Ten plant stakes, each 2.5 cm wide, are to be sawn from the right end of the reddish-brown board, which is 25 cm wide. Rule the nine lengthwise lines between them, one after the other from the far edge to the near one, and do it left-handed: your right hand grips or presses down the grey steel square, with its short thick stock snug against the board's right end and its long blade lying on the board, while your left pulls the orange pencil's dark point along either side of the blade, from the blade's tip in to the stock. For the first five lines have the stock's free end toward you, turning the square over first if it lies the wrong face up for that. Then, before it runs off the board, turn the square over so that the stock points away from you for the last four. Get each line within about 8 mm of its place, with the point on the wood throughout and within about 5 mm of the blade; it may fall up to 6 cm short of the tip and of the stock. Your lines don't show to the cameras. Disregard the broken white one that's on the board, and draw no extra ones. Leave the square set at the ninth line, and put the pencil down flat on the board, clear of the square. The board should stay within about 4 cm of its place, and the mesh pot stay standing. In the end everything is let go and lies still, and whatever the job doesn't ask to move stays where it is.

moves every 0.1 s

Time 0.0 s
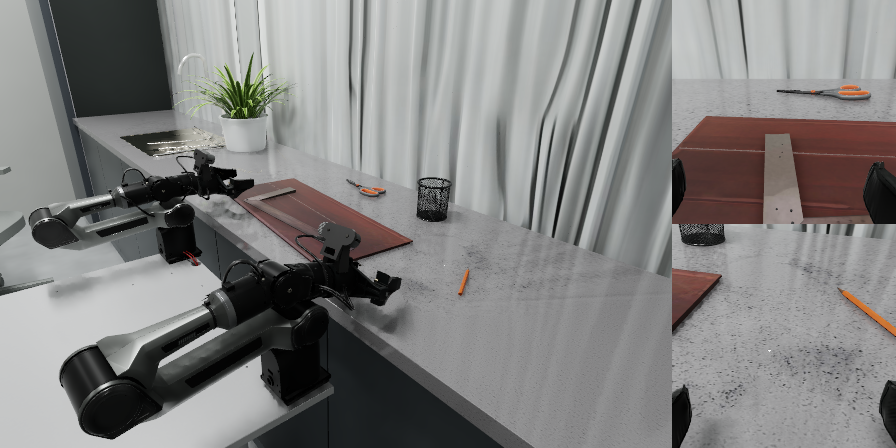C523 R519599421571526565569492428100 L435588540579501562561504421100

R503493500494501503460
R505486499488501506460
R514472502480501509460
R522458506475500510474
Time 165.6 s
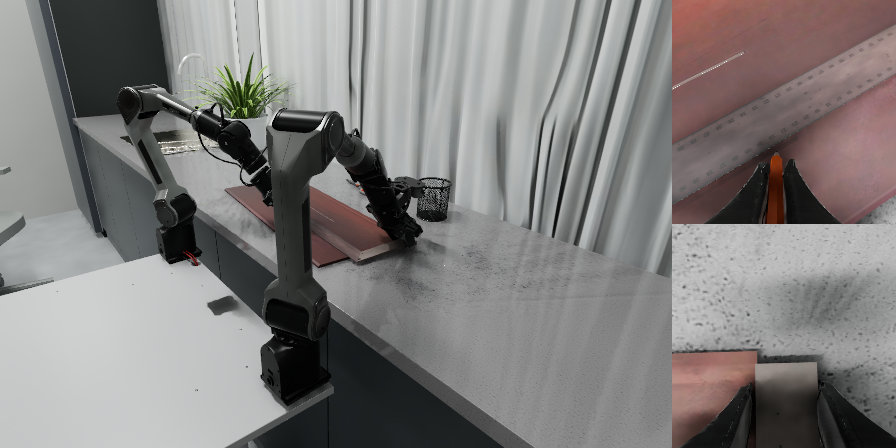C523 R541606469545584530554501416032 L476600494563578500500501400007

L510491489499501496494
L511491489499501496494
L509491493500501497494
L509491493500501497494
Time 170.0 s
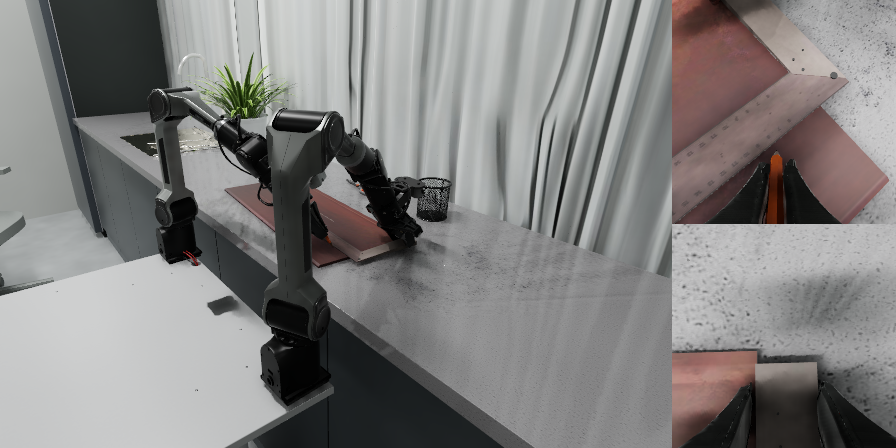C523 R541606469545584530554501416032 L495600462568573489484500401007

L508474497498500494494
L508471498498500493494
L506472499498500493494
L505475501499499494494
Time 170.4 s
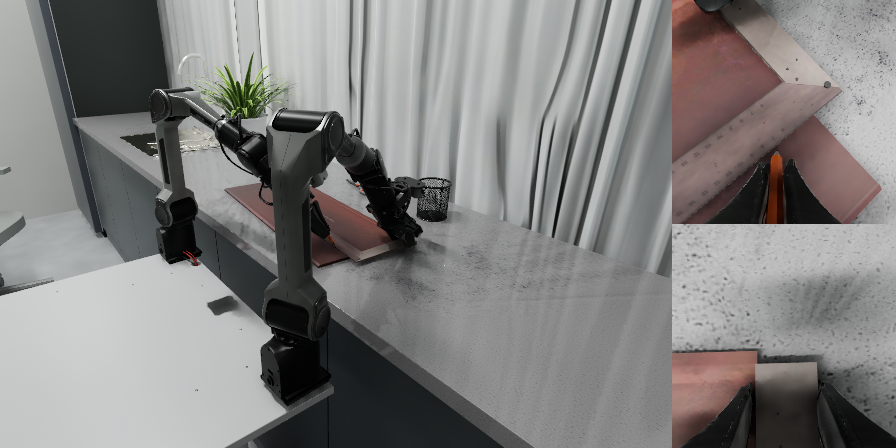C523 R541606469545584530554501416032 L496599461568572488483499401007

L504476502499499494494
L504476502499499494494
L504477502499499495494
L504477503499499495494
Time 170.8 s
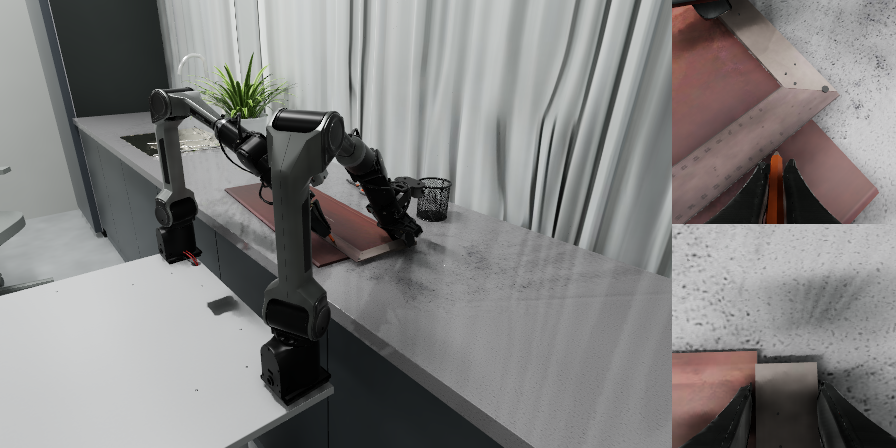C523 R541606469545584530554501416032 L496598461569571488483500401007

L502480503499499496494
L501485503499500497494
L501491502
L501496501
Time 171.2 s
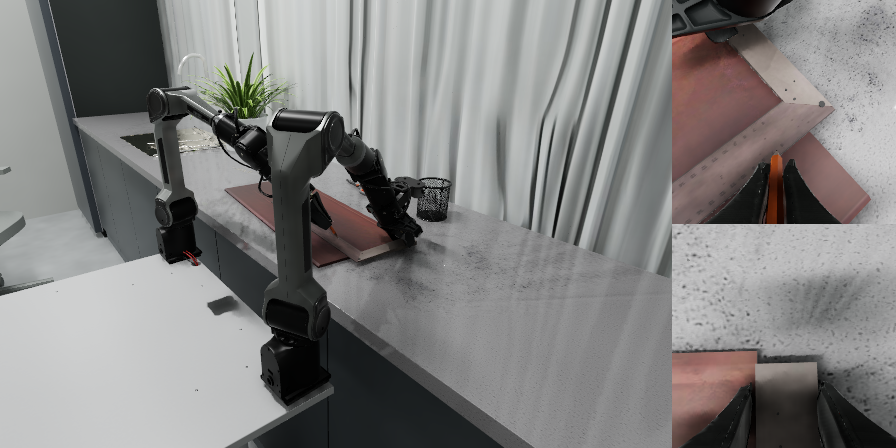C523 R541606469545584530554501416032 L497593461572569487483499401007

hold
hold
hold
R501498499501500501490 L489501515500496502494
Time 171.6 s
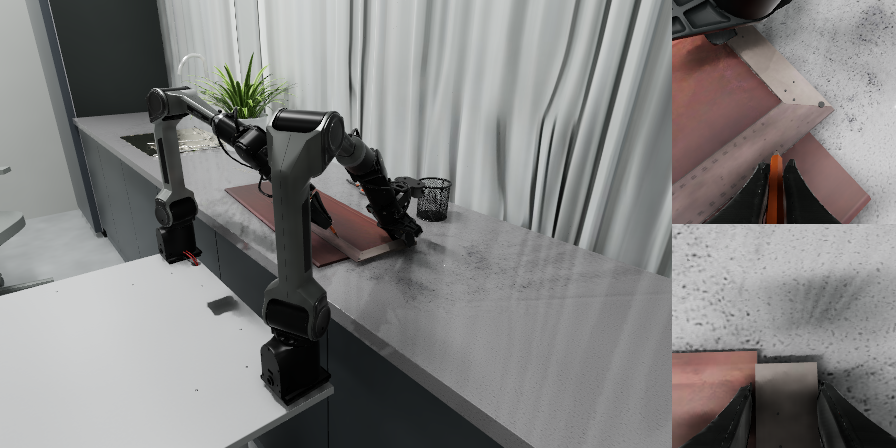C523 R541606469545584530554501416032 L497593461572568487483500401007

R502497498502500501490 L477502530500493504494
R502497498 L461505551500489507494
R503496498 L450509566500485509494
R498496495 L444511573501484511494
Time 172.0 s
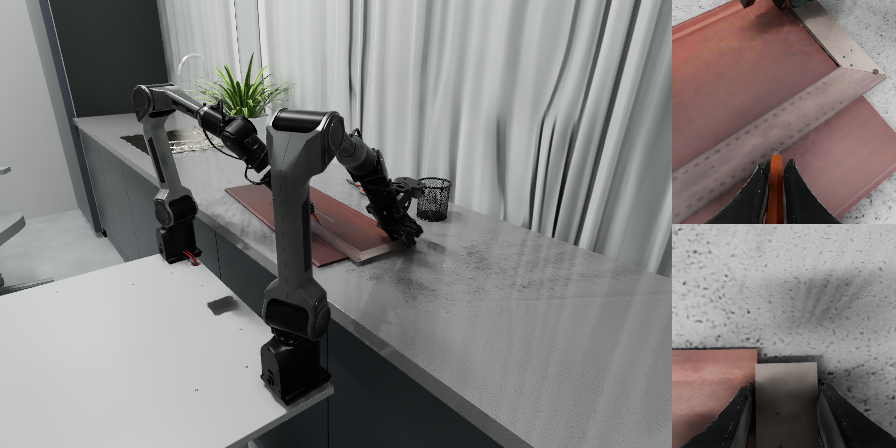C523 R541607469544584530555501416032 L484591478570572496496498400007

R493497492 L442512574501484512494
R489496490 L441513573502485512494
R487496491 L441515572502485513494
R491496495 L443517570502485513494
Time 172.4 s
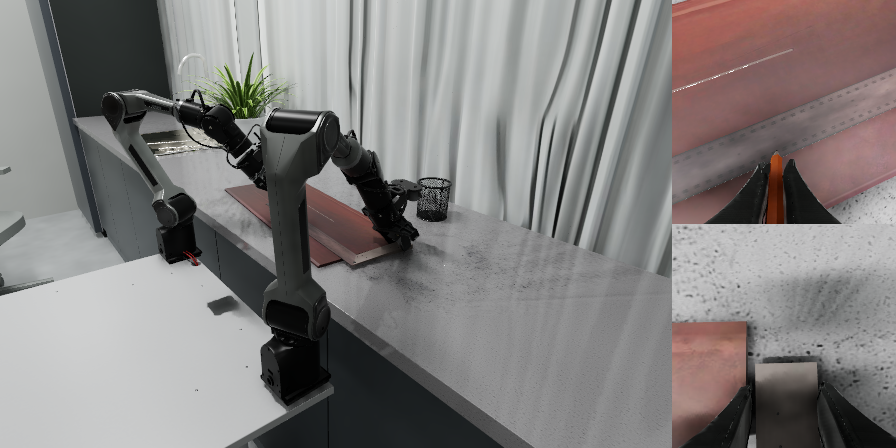C523 R537607465544585530554501416032 L465590504563577509515499401007

R495495499 L445519568501484514494
R498497501 L455525558499483512494
R499499501501501498490 L465531548498482511494
L481527527497488508494
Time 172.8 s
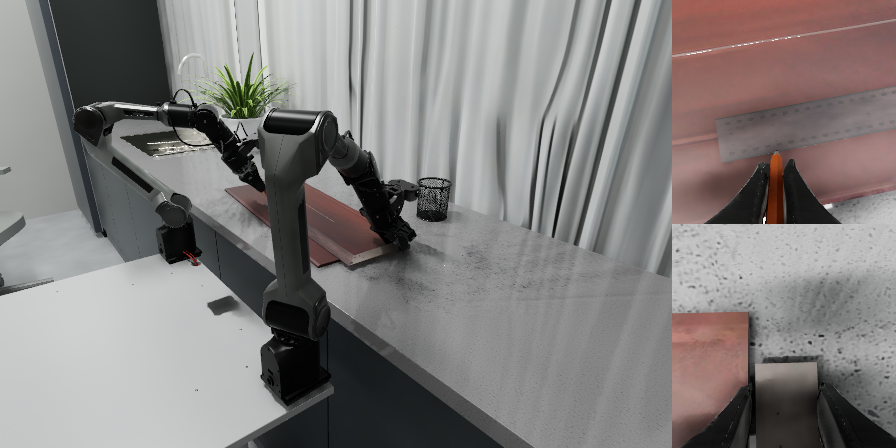C523 R537607465545584530554501416032 L450594525554581522535502406007

L493520510497494506494
L500514500497498504494
L502513498497499504494
R500499502 L502513498497499504494
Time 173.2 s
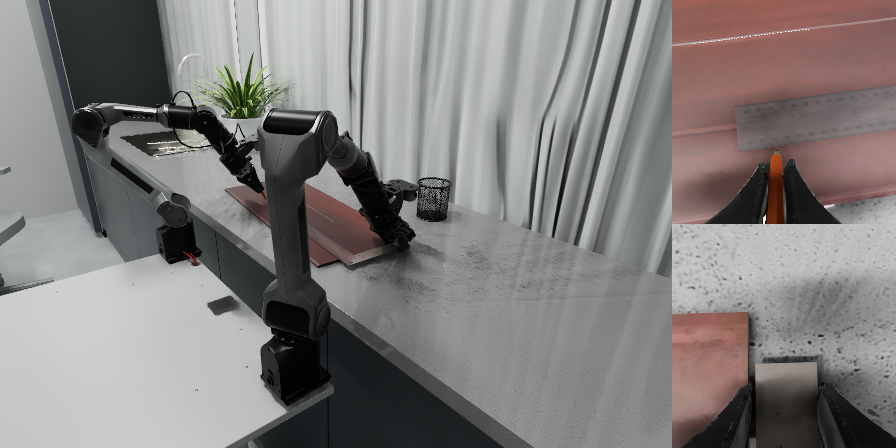C523 R536607465546584530554501416032 L449595527552582524538503407007

R499499504 L502513498497499504494
R499498505501500501490 L502511498497499503494
R498498505 L502507498
R498498505 L502505499
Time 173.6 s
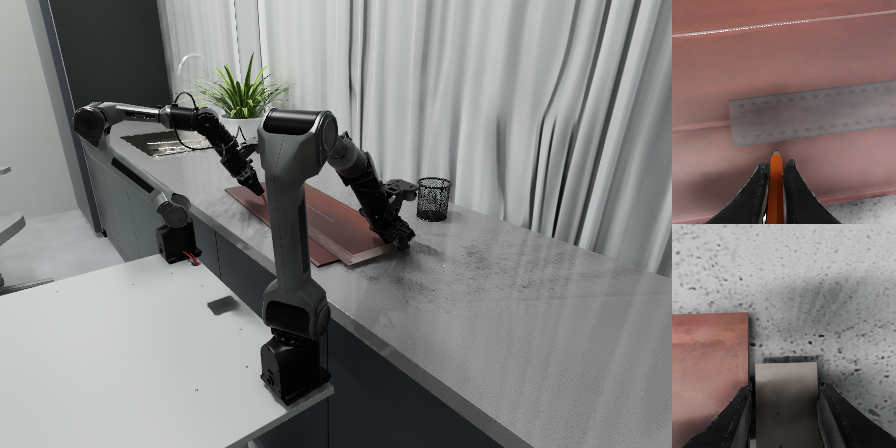C523 R536607465546584530553501415032 L449597527551583522538501408007

R498498505 L501502500
R498499505
R498499505
R499499505
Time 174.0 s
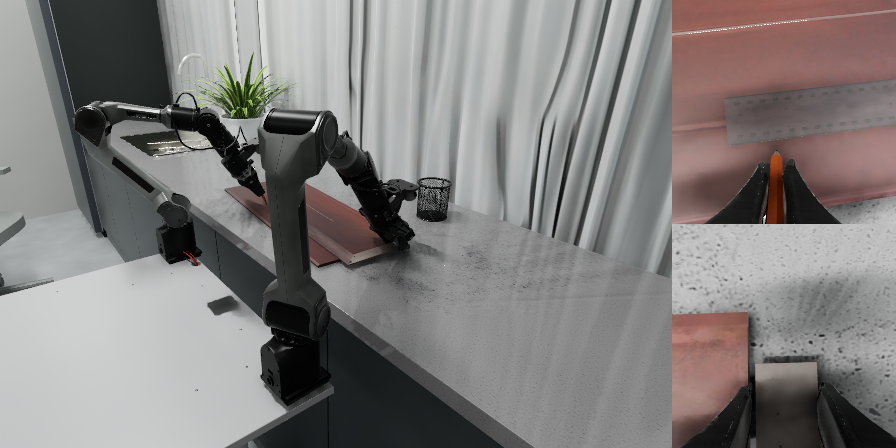C523 R536607465546584529553501415032 L449597526550583522539501408007

R499499504
R499499504
R500499502
hold
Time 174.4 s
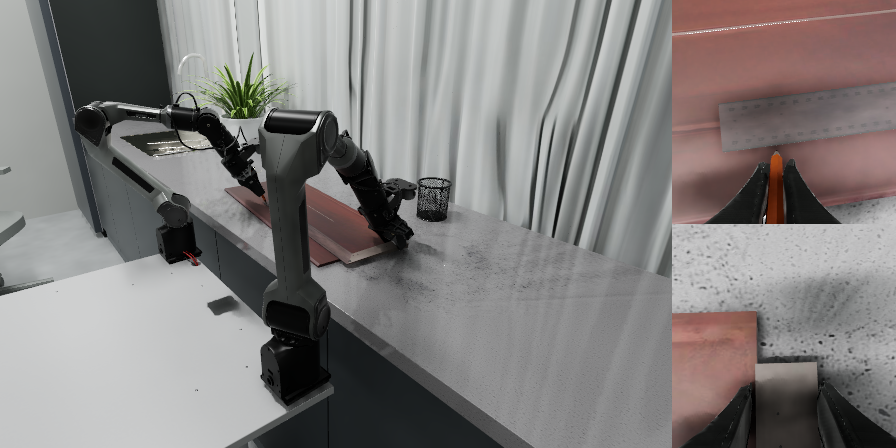C523 R536607466545584530554501416032 L449597526550584522539501408007

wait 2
R501500501 L501502499500501501494
R501501501 L502504498
L501506498
L501506499
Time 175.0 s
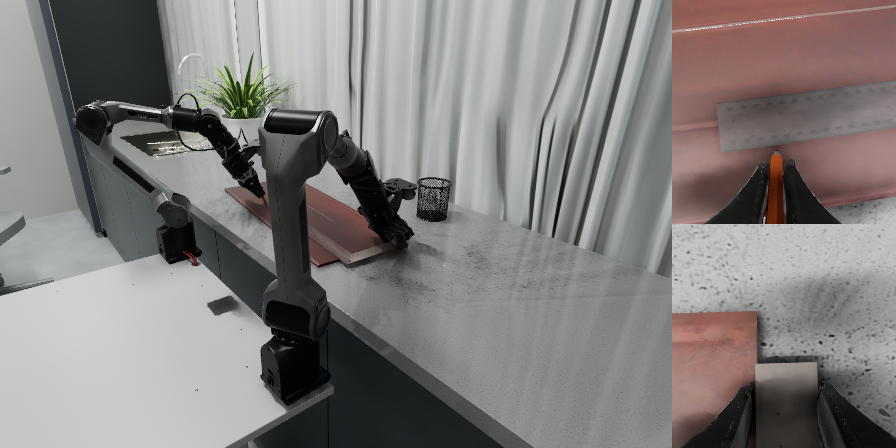C523 R536607466545584530554501416032 L449599526550584522538501408007

L501504499
L501502499
hold
hold
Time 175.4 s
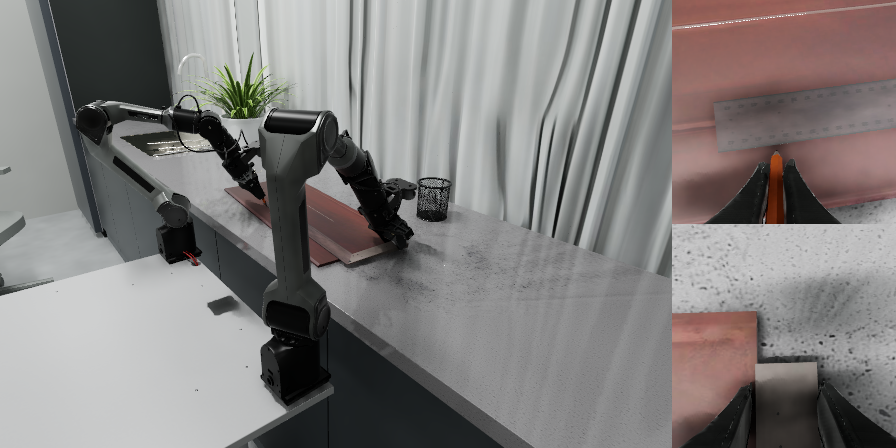C523 R536607466545584530554501416032 L449599526550584521538501408007

hold
L500501500
L500502500
hold
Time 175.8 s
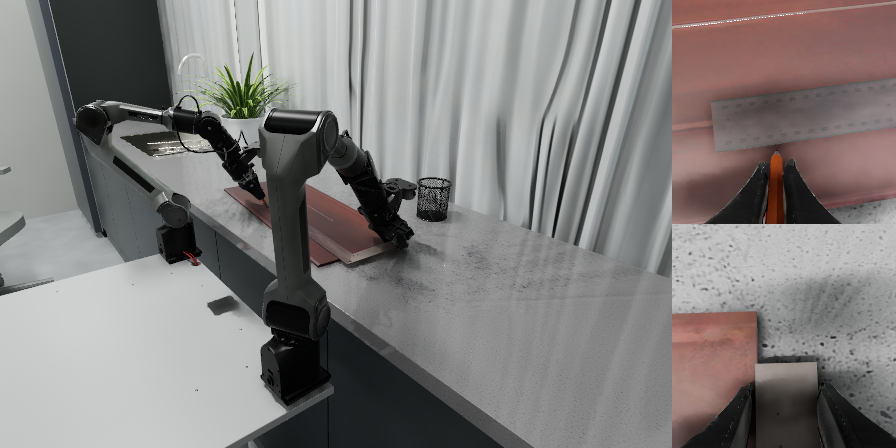C523 R536607467545584530554502416032 L449600526550584521538500408007

hold
hold
hold
L500502500
L500503500
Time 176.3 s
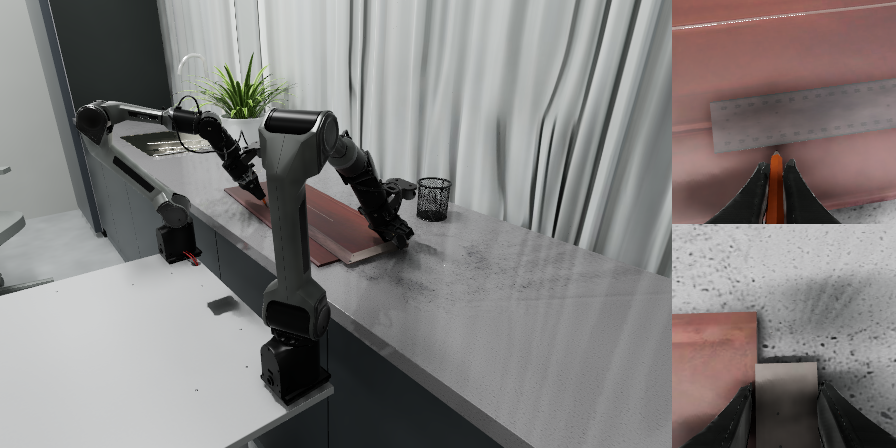C523 R536607467545584531554502416032 L450600526550584521538501408007

L500503500
L499502500
L499502500
L499502500
L499502500
L499502500
L499502500
L499502500
L499502500
L499502500
hold
L499499501500501500494
L500496502501500499494
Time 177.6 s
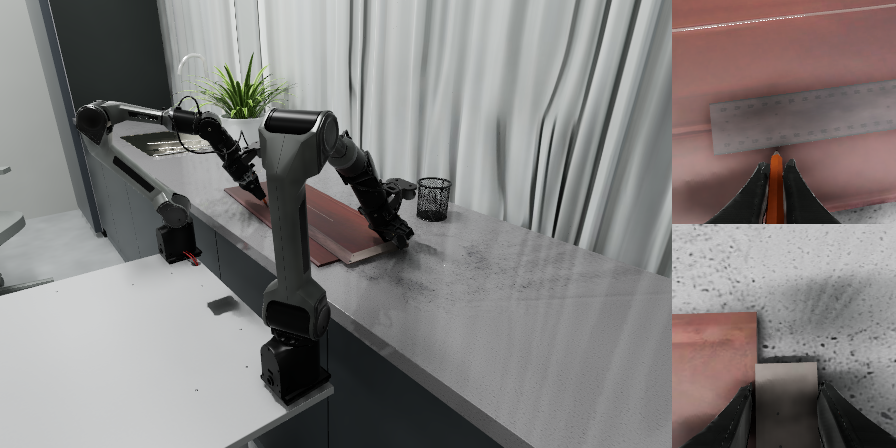C523 R536607467545584531554502416032 L450600526551583522538501407007

L502496498501502499494
L505496495500503499494
L506496492500504498494
L508496490500505498494
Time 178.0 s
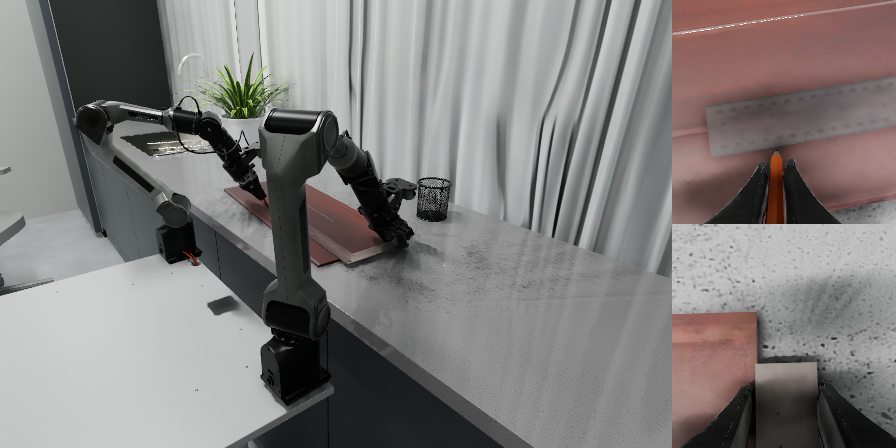C523 R536607467545584531554502416032 L450600525551583521535502406007

L507496491499504498494
L508495491499503498494
L508495490499504498494
L510494488499505497494
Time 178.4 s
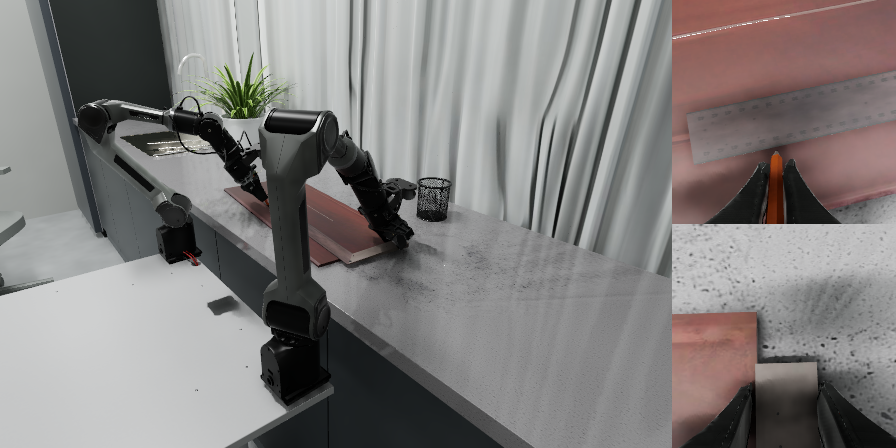C523 R536607467545584531554502416032 L452600522552583519530502405007

L510494488499505497494
L508495491499503497494
L508494490499503497494
L509494489499503497494
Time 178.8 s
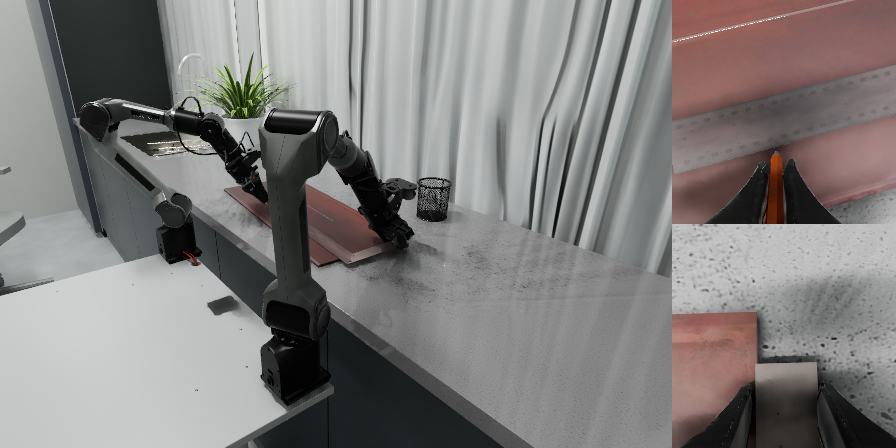C523 R536607467545584531554502416032 L454600519554583516526501403007

L509493489499504497494
L510493489500504497494
L508493492500503497494
L509493491500503497494
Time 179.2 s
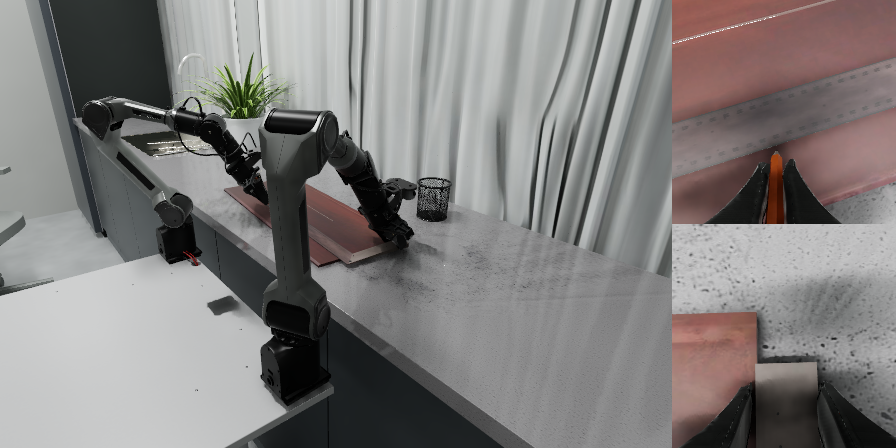C523 R536607467545584531554502416032 L455600517555582514522501402007

L509493490499504497494
L510492489499504497494
L511492488500505497494
L509492490499504497494
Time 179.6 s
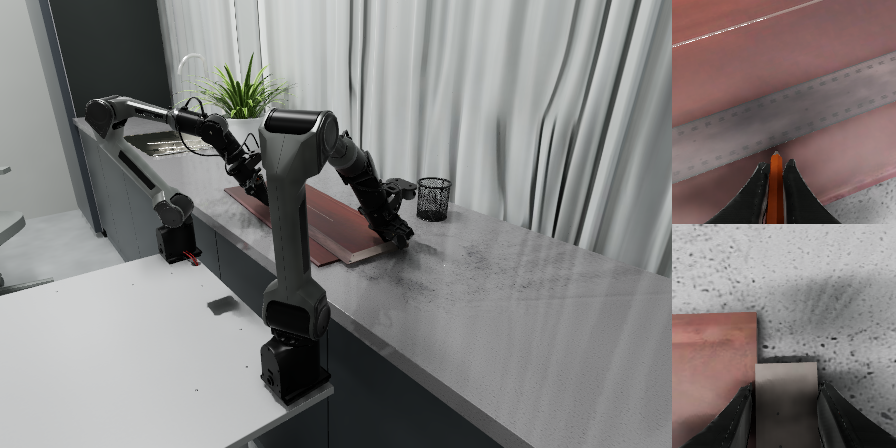C523 R536607467545584531554502416032 L457600514556582511517502402007

L509492491499503496494
L509492490499503496494
L510491488499504496494
L511491487499504496494
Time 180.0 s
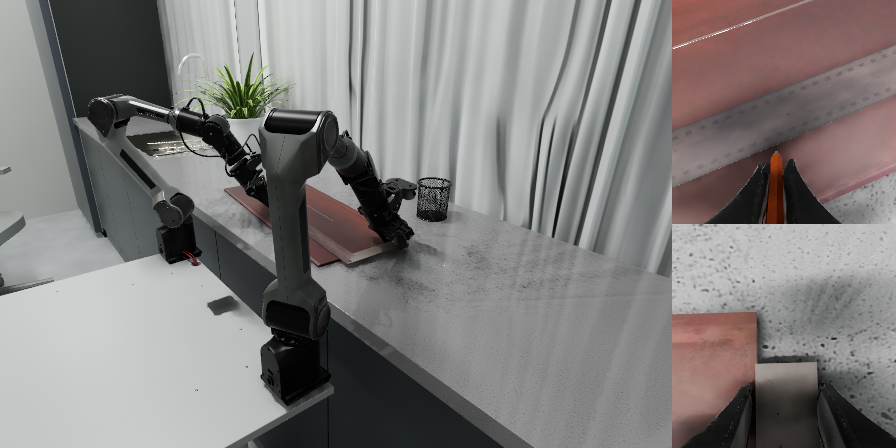C523 R536607467545584531554502416032 L459600511557582509514501401007

L509491491500503496494
L509491491499503496494
L510491490499503496494
L511491488499504496494
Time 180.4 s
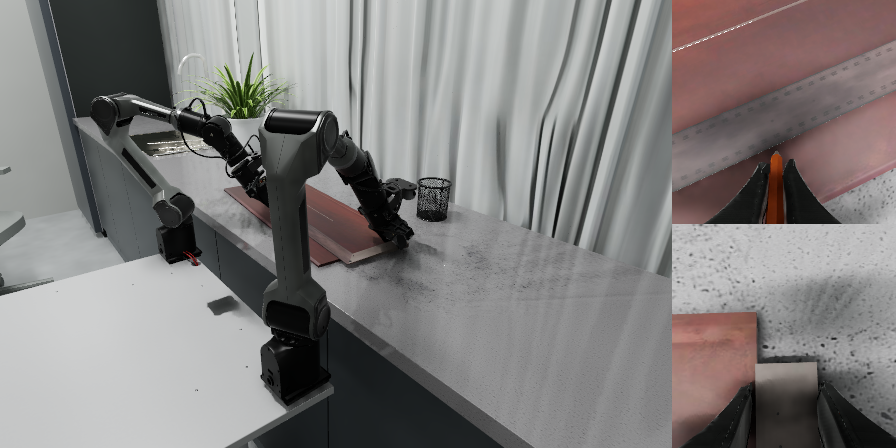C523 R536607467545584531554502416032 L460600508558581507510501401007

L511491487500504496494
L509491491499503497494
L508492491499503497494
L509493490499503497494
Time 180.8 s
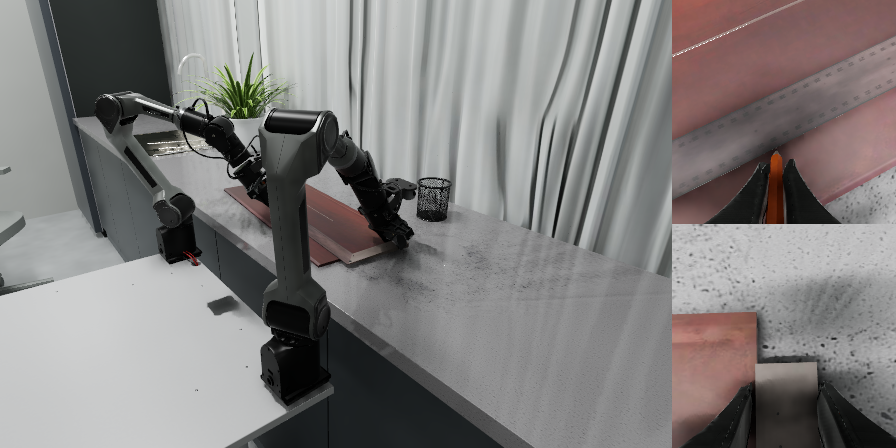C523 R536607467545584531554502416032 L462600506558581505507502400006

L510493487499504497494
L510492486499504496494
L508492490499503497494
L508493490499502497494
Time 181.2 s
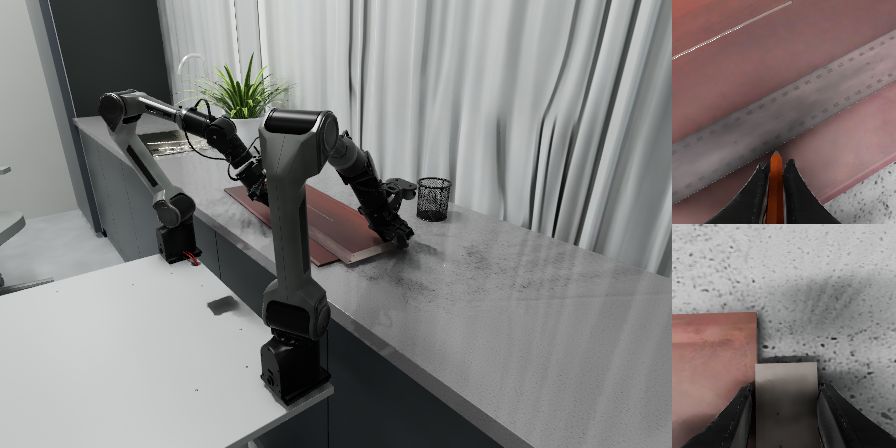C523 R536607467545584531554502416032 L464600503559581503503502400006

L508492489499503497494
L509492487498503496494
L509492487498503496494
L508492490498502497494
